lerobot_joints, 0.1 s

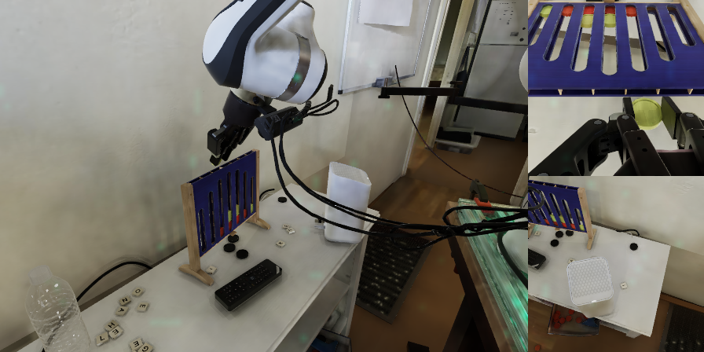R joints 75 50 -69 -124 84 153 -38, 642 26 279, 50 -9 -86, 18 98 0, 31. Camera 336 571 515, 31 -85 -42, -94 -35 0
{"j1.pos": 75.1, "j2.pos": 50.0, "j3.pos": -69.2, "j4.pos": -124.1, "j5.pos": 84.5, "j6.pos": 152.7, "j7.pos": -38.2, "grip.pos": 36}

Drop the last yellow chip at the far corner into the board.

{"j1.pos": 75.1, "j2.pos": 49.9, "j3.pos": -68.9, "j4.pos": -124.2, "j5.pos": 84.2, "j6.pos": 153.0, "j7.pos": -38.0, "grip.pos": 0}
